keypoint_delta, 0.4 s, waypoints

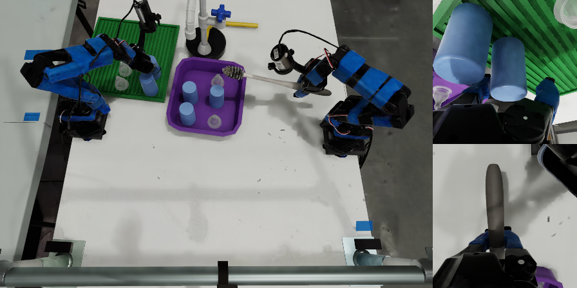R 220 587 345, -15 98 14, -12 13 -98, 11. L -162 611 443, 39 86 33, -65 0 76, 52. Camera 672, 2 94 33, 100 -2 0

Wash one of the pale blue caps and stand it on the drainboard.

R495504481490501490494498512 L502477494496503501500503494
